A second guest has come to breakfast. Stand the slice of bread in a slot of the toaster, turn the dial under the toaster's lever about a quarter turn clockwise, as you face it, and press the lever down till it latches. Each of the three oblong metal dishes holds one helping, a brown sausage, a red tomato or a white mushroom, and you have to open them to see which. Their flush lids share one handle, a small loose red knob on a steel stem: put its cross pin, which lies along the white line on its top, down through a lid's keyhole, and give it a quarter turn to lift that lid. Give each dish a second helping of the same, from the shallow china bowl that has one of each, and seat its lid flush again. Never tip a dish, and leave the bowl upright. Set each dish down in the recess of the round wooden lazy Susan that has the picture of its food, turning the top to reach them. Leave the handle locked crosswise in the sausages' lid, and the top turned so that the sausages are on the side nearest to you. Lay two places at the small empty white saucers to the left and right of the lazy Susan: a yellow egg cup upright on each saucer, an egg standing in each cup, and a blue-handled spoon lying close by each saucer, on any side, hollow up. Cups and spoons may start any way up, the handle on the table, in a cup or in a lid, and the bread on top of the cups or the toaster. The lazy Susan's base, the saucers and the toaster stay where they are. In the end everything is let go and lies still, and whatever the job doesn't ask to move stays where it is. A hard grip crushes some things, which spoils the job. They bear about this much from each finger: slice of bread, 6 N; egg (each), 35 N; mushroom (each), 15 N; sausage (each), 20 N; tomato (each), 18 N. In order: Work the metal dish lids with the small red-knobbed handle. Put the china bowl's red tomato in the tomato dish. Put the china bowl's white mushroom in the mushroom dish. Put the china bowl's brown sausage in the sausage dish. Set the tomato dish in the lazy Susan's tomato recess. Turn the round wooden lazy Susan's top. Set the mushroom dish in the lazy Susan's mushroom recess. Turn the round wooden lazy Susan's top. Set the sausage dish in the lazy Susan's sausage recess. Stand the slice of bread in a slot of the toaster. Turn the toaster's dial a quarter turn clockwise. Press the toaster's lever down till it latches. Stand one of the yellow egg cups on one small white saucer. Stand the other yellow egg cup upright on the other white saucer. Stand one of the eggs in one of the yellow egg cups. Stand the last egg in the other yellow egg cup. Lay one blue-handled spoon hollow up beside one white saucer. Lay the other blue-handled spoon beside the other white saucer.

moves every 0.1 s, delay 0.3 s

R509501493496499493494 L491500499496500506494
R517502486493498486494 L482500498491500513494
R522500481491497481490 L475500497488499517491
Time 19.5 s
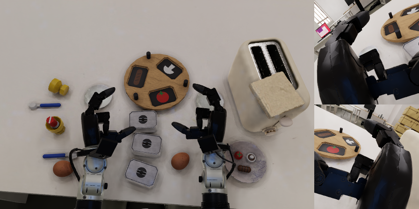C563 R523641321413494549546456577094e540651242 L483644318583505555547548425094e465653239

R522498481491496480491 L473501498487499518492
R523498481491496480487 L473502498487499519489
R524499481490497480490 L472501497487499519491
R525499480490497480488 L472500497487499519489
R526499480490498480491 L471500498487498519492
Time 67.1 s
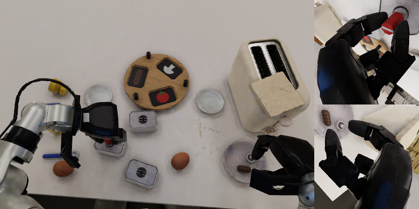C563 R565644284474596496489501599025e577626220 L472656302495600498400495508018e434619268

R500500500500500500505 L497497504
R500500500500500500505 L497497504
R500500500500500500505 L498497504
R500500500500500500505 L499497503
R500500500500500500505 L500497502
R500500500500500500505 L501497501
R500500500500500500505 L502498501
R500500500500500500505 L502498501
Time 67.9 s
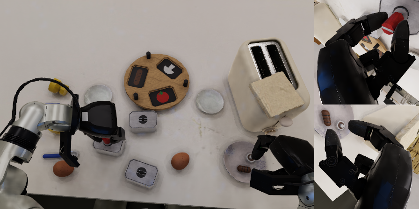C563 R565644284474596496489501599025e577626220 L471656302494600498400494506018e434619268

R500500500500500500505 L502498501
R500500500500500500505 L502499500
R500500500500500500505
R500500500500500500505
R500500500500500500505
R500500500500500500505 L501500500500505500490
R500500500500500500505 L500500500500509500490
R500500500500500500505 L498500501500508501490
R500500500500500500505 L497501500499504502490
R500500500500500500505 L498500500
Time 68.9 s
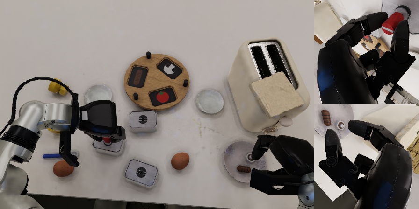C563 R565644284474596496489501599025e577626220 L472655303496600499401496510018e434618269

R500500500500500500505 L499499500
R500500500500500500505 L500499499
R500500500500500500505 L499499499
R500500500500500500505 L499499499
R500500500500500500505 L498499499
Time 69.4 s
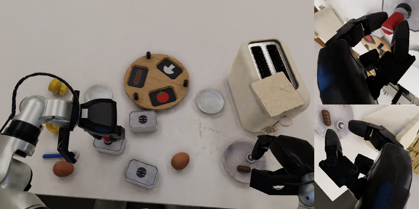C563 R565644284474596496489501599025e577626220 L472654303495600499401495514018e436618271

R500500500500500500505 L498499499
R500500500500500500505 L498498499e497492499
R500500500500500500505 L499498499e497491499
R500500500500500500505 L499498498
R500500500500500500505 L500498498
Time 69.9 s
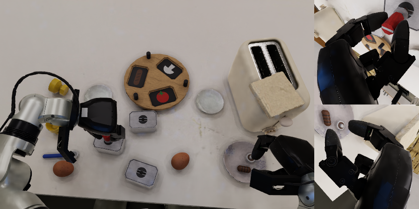C563 R565644284474596496489501599025e577626220 L472653304495600499401495514018e435617271

R500500500500500500505 L499496498
R500500500500500500505 L499498499
R500500500500500500505
R500500500500500500505
R500500500500500500505
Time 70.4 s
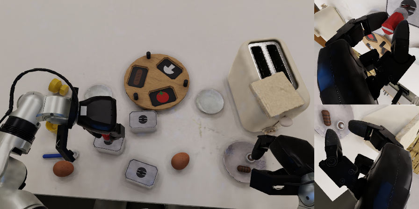C563 R565644284474596496489501599025e577626220 L472651303495600499401495514018e435614271

R500500500500500500505
R500500500500500500505
R500500500500500500505
R500500500500500500505
R500500500500500500505
R500500500500500500505 L509495507500497500490
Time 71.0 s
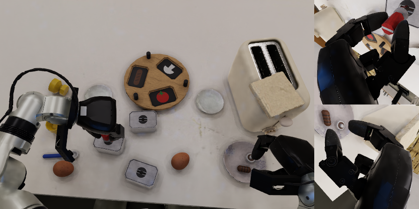C563 R565644284474596496489501599025e577626220 L472651303494600499401494514018e436614272

R500500500500500500505 L519491513500494500490
R500500500500500500505 L528492520500491499490
R500500500500500500505 L532497521499491499490
R500500500500500500505 L531499522500491500490
R500500500500500500505 L517500515500493500490
R500500500500500500505 L513501513500493500490
R500500500500500500505 L514500512500494500490
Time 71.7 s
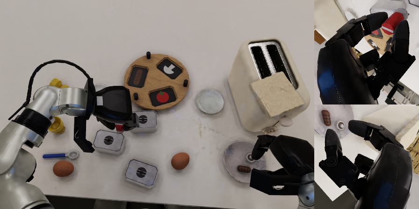C563 R565644284474596496489501599025e577626220 L483649310494600499400494504018e440614276

R500500500500500500505 L516499513500495500490
R500500500500500500505 L513499512500496500490
R500500500500500500505 L510500510500496500490
R500500500500500500505 L508500508501497500490
R500500500500500500505 L507500506501497501490
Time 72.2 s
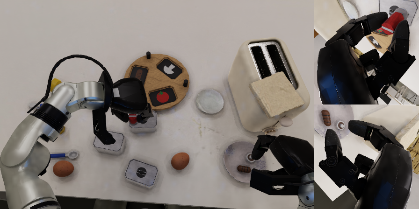C563 R565644284474596496489501599025e577626220 L490649315495600498400494496018e445615280

R500500500500500500505 L507500506
R500500500500500500505 L507500507501498501490
R500500500500500500505 L507500507
R500500500500500500505 L504500505
R500500500500500500505 L502500503
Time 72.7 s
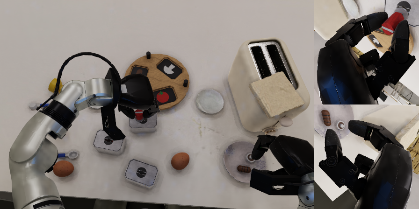C563 R565644284474596496489501599025e577626220 L493649317495600497400495492018e447615281

R500500500500500500505
R500500500500500500505
R500500500500500500505
R500500500500500500505
R500500500500500500505
R500500500500500500505
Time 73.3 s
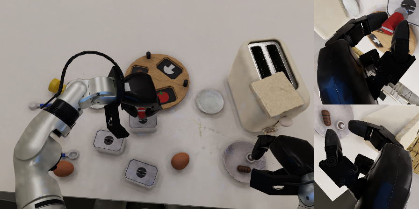C563 R565644284474596496489501599025e577626220 L494649319494600497401494491018e449615282

R500500500500500500505
R500500500500500500505 L500504500
R500500500500500500505 L500509500
R500500500500500500505 L500513500
R500500500500500500505 L499514500499500501490
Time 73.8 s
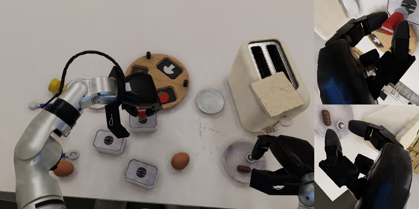C563 R565644284474596496489501599025e577626220 L494649319494600498401494491018e449615282

R500500500500500500505 L499513500
R500500500500500500505 L499512499
R500500500500500500505 L498508497
R500500500500500500505 L498505495
R500500500500500500505 L499503493
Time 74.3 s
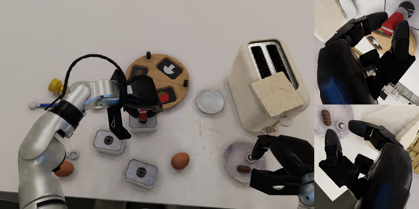C563 R565644284474596496489501599025e577626220 L495654319494600498401494491018e450617282

R500500500500500500505 L499502492
R500500500500500500505 L499501492
R500500500500500500505 L500500493
R500500500500500500505 L500501496
L500502498
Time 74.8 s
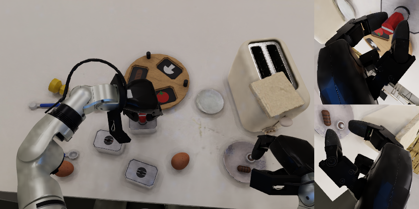C563 R565644284474596496489501599025e577626220 L494655317493600498401493492018e449618282

L500502499499496500490
L499502499499492500490
L500501498499486499490
L500501498500482499490
L500501498500479500490
